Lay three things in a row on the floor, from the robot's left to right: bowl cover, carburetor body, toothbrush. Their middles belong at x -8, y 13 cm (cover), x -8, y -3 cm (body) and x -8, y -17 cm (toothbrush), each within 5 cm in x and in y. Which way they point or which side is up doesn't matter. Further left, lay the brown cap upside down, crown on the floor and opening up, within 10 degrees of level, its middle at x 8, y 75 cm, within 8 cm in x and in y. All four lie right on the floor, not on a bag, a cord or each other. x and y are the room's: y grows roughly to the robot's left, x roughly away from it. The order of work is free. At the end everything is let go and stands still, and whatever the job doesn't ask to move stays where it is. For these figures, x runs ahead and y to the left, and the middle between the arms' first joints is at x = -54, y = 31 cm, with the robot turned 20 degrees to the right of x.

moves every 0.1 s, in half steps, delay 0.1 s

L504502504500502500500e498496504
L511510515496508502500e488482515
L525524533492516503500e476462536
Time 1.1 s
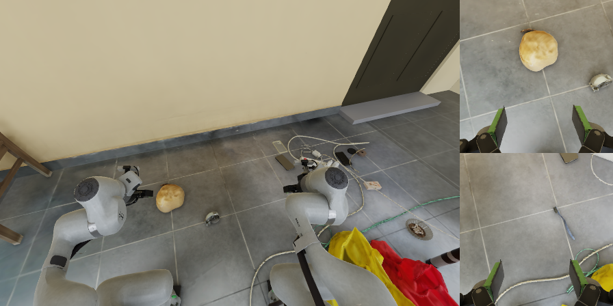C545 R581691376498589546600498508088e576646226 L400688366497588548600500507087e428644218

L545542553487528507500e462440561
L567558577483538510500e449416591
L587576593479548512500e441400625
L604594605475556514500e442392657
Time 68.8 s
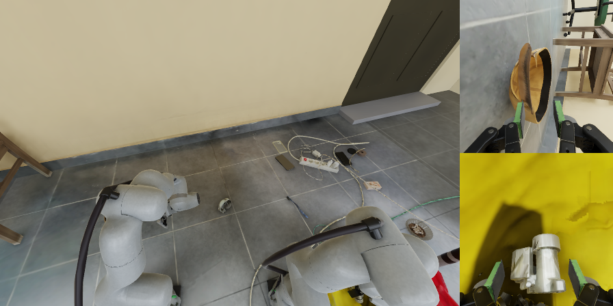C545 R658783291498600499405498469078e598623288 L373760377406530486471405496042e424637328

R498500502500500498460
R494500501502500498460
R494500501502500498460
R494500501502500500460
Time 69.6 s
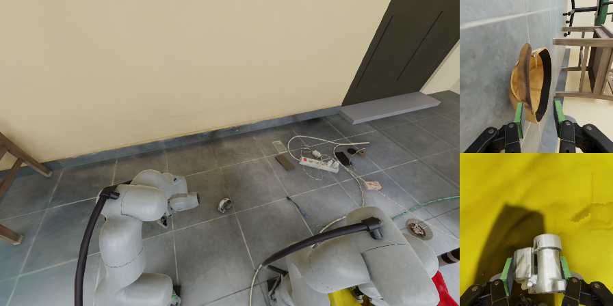C545 R659783291499600500405499469061e598623288 L373760377406530486471405496042e424637328

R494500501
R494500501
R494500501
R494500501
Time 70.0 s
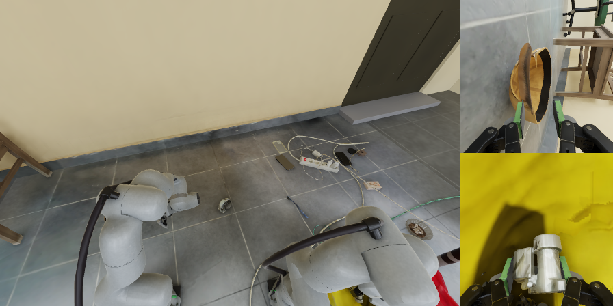C545 R659783292499600500405499469061e596622288 L373760377406530486471405496042e424637328

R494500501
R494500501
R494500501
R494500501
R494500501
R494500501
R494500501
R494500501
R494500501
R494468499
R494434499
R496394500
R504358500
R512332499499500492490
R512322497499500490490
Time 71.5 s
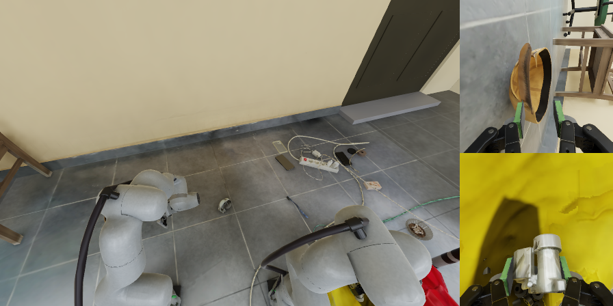C545 R657772292495600501405496468061e583620287 L373760377406530486471405496042e424637328

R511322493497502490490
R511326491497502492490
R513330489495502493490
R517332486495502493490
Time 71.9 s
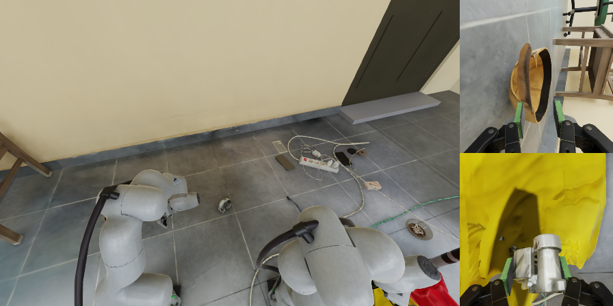C545 R656753293496600502405497467061e561620286 L373760377406530486471405496042e424637328

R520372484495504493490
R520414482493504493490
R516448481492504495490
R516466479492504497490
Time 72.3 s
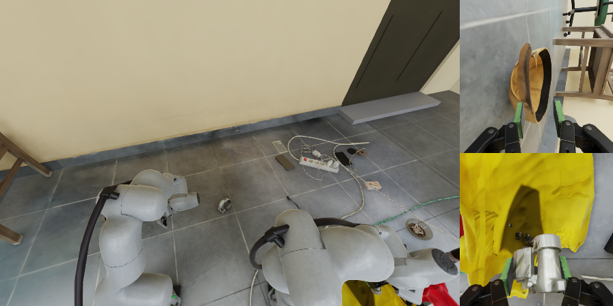C545 R656738294498600503406499467061e549622285 L373760377406530486471405496042e424637328

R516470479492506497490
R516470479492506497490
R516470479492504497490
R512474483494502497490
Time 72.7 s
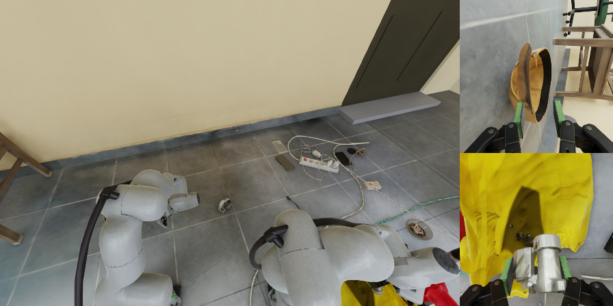C545 R657737293499600501405499468061e548622285 L373760377406530486471405496042e424637328

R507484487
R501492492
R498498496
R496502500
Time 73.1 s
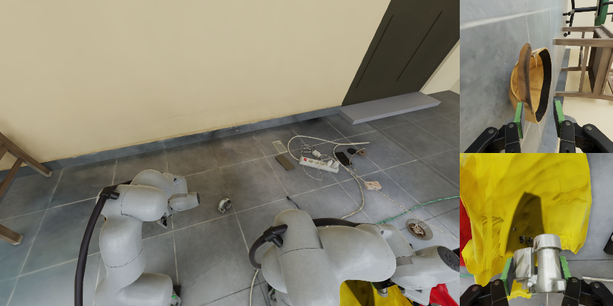C545 R658734292499600499405499469061e548623286 L373760377406530486471405496042e424637328

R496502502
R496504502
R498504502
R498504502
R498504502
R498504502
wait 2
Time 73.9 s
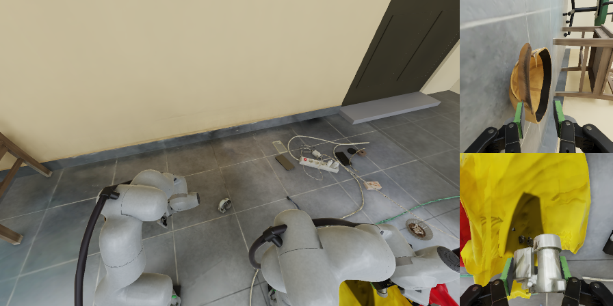C545 R658735291499600499405499469061e548623286 L373760377406530486471405496042e424637328

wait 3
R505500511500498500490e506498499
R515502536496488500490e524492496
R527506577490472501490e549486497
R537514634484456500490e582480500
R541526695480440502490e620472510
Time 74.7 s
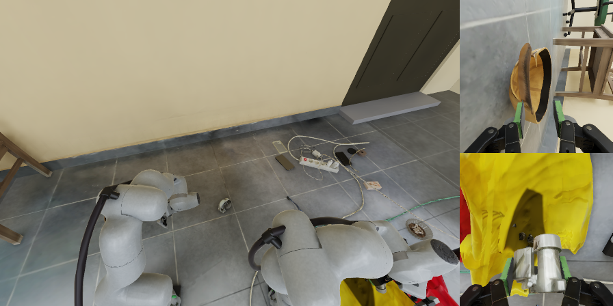C545 R659734299501600495409499458061e550622285 L373760377406530486471405496042e424637328

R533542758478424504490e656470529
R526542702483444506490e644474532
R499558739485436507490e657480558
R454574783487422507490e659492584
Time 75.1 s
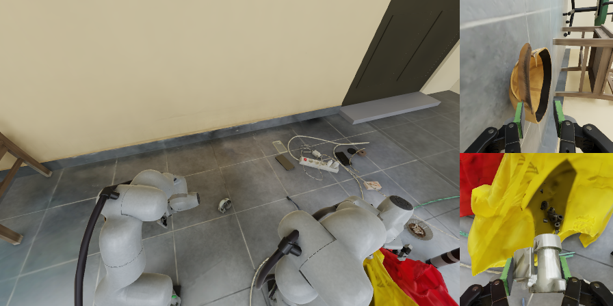C545 R659736329507599486426496433061e559620286 L373760377406530486471405496042e424637328

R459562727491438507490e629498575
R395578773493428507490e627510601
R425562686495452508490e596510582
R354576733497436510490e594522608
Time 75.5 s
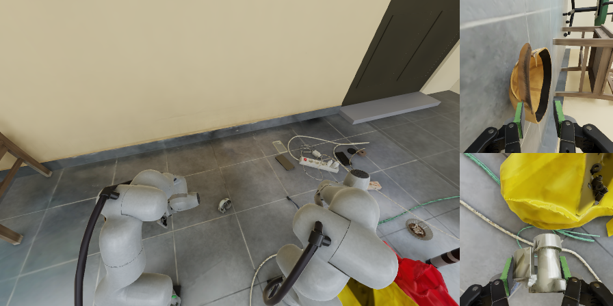C545 R647743365513598485455493411061e572619294 L373760377406530486471405496042e424637328

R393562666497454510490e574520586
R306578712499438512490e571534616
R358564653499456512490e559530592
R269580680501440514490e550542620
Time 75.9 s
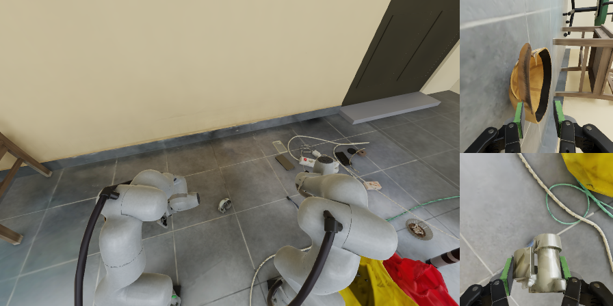C545 R619751396516598490487492401061e579621306 L373760377406530486471405496042e424636328

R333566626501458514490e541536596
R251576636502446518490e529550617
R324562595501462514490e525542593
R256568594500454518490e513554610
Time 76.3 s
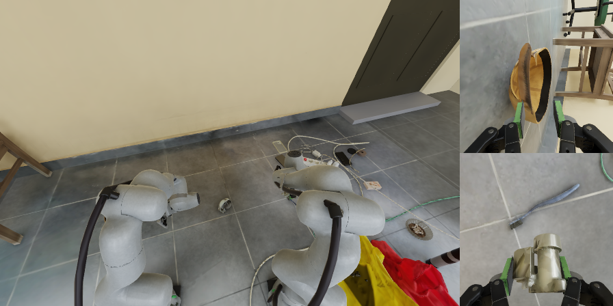C545 R591756412514599495512493401061e580624316 L373760377406530486471405496042e424636328

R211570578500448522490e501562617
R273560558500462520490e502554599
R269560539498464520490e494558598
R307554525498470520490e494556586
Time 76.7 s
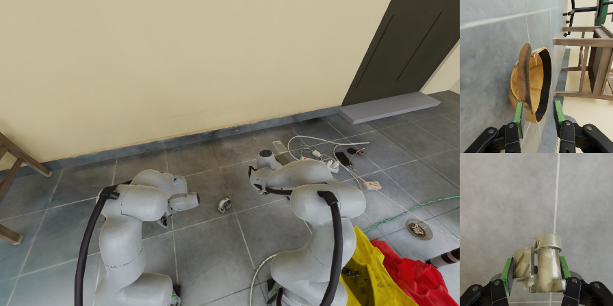C545 R548762420508600500538497408061e578630327 L373760377406530486471405496042e424636328

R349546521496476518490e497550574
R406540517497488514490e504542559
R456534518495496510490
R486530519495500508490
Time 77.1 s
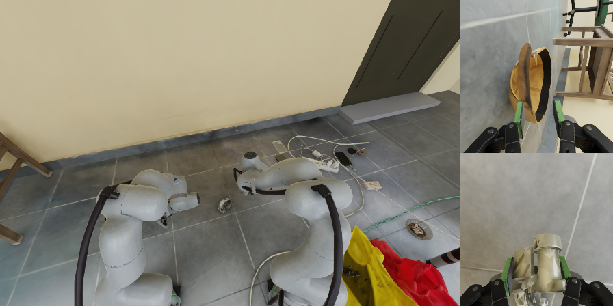C545 R530764420503600501548500412061e576633333 L373760377406530486471405496042e424636328

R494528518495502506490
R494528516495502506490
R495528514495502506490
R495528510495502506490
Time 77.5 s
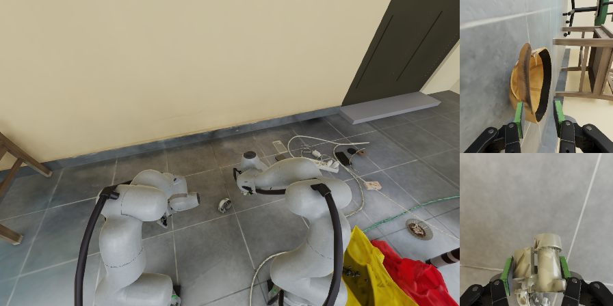C545 R529765422502600501548500412061e576634334 L373760377406530486471405496042e424636328

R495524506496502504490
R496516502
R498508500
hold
